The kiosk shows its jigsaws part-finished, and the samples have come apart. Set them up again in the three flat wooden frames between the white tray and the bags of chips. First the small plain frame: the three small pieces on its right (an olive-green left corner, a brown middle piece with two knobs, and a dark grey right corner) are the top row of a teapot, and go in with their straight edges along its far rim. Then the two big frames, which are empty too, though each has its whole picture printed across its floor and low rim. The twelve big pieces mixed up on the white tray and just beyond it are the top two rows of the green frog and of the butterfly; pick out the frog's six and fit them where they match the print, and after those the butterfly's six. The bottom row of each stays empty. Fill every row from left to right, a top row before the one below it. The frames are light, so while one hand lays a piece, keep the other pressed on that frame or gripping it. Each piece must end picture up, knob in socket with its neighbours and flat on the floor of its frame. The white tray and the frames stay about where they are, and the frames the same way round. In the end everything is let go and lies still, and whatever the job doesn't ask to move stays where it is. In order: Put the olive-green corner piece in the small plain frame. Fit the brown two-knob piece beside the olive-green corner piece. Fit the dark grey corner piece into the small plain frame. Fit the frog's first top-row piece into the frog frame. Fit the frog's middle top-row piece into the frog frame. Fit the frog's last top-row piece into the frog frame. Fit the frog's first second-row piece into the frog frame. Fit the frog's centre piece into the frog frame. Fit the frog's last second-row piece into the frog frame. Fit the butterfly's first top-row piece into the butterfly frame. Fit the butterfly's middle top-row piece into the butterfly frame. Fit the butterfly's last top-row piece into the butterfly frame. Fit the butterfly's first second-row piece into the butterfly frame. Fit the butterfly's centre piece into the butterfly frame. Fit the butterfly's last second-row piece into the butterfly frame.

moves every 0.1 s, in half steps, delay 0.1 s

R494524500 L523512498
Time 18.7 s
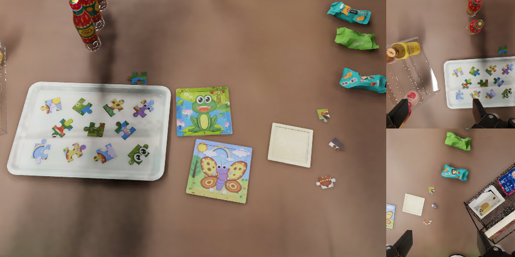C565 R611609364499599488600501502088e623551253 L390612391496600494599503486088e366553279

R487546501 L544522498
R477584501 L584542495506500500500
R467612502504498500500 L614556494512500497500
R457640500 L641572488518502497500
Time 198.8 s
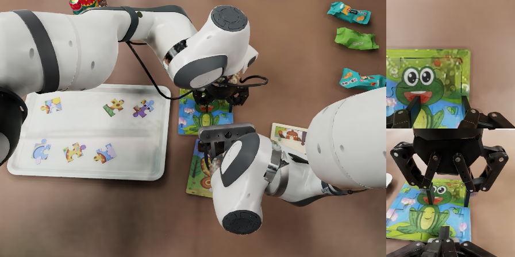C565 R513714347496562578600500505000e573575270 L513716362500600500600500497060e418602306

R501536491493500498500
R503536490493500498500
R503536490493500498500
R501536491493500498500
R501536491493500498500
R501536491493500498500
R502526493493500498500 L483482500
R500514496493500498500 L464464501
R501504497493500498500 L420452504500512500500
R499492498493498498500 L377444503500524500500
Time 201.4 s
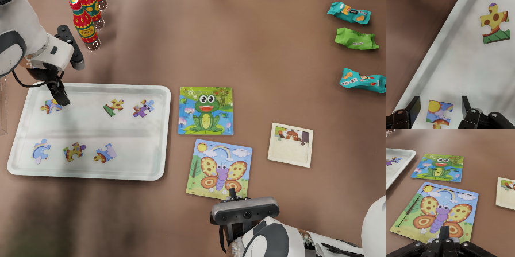C565 R518706301494564576600500509000e583562252 L402710373499600498541498409060e366562298

R493522498 L466520473504530499500
R491518499 L486522475504518499500
R487512499 L498522479504510499500
R483508500 L500524483504506499500
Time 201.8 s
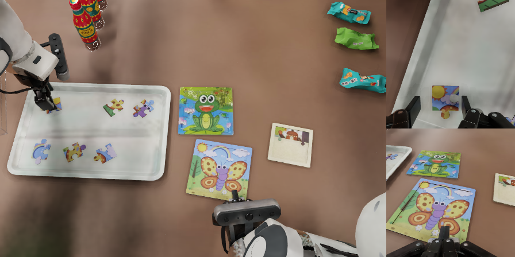C565 R519708301495565576600499508000e582563253 L398712371500600498531498405060e363562299

R481506501 L499522486
R481504501 L497518486
R481504501 L497512488
R486506501 L497508488
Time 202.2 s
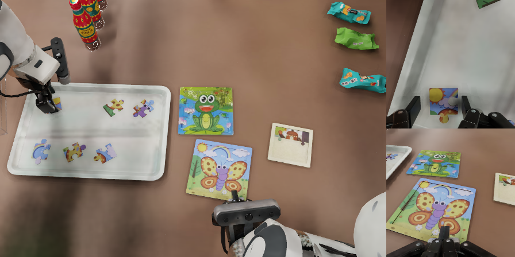C565 R518708301495565576600500507000e581563253 L398715371500600498529498404060e363563300

R490506502 L499504487
R496504501 L500504489
L500504489
R503500503 L499502487
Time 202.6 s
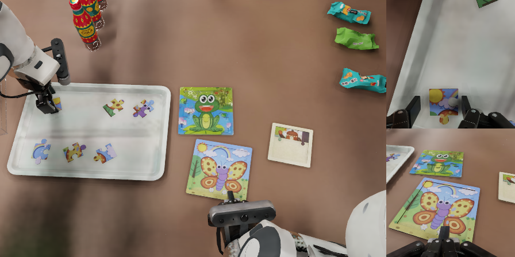C565 R517709301494564576600500507000e580564253 L398715371500600498528498404060e363563301

R504498500 L497502488
R504498499 L497498493
R504498499 L497496497
R503498497 L497494499
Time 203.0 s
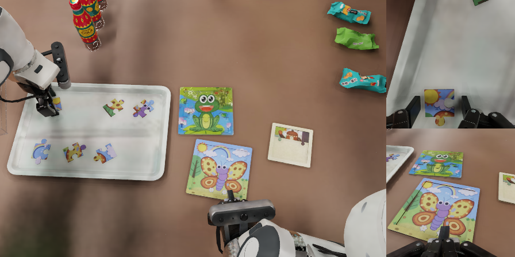C565 R517709301495564576600500507000e579564253 L398716369501600499528499404060e363563301

R504498499 L498494501
R504498499 L498494501
L498494501
L497496499
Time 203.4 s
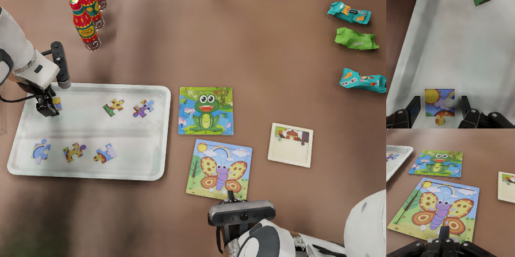C565 R517709301495564576600500507000e579564253 L398716370501600499529499404060e363563301

L497498499
hold
hold
hold
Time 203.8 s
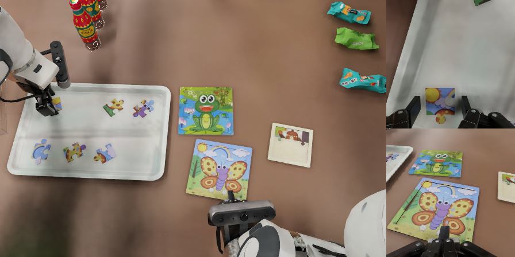C565 R517709301495564576600500506000e579564253 L398715369500600500529500404060e363563300

hold
hold
hold
hold
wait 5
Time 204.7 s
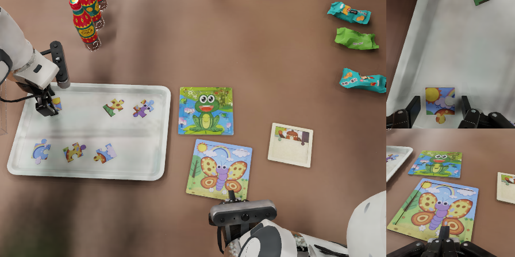C565 R518709301495564576600500506000e580564253 L398716369500600500529500404060e363563300

hold
R498502501
R499504503 L501504502
R497506503 L501504502
R498508505 L501506504
R498514505 L503508503
R497520503 L504508505
R496522501 L504508505
R496528501 L504508500
R494530502 L504508499
R494528502 L504508499
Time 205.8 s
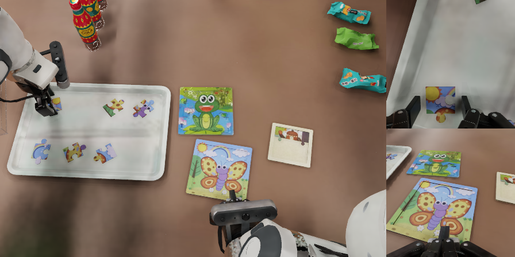C565 R518710302496564576600499506000e580564253 L398716369500600500529500404060e363563300

R491524504 L504508499
R489520504 L504508499
R487518505 L504508499
R487516505 L504508500
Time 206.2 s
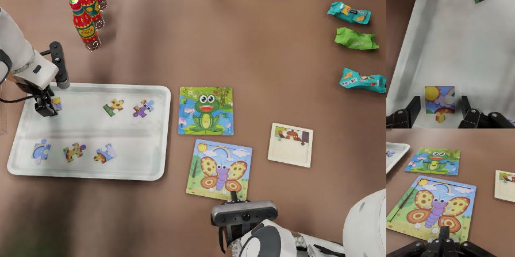C565 R519711301496565576600498506000e579565253 L398716369500600499529499404060e363563300

R486516503 L504506500
R486516503 L505504502
R489514504 L504502505
R491508504 L502500506
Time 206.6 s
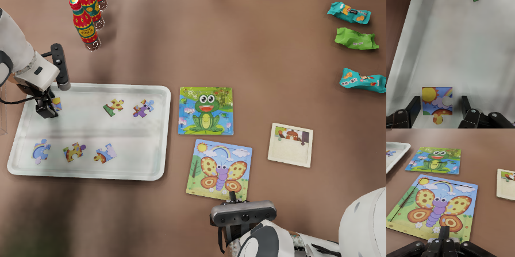C565 R518712302496565576600499506000e578565254 L398717368500600499529499404060e363563301

R494504502 L502500506
L502500506
L502500506
R502496499 L501500504
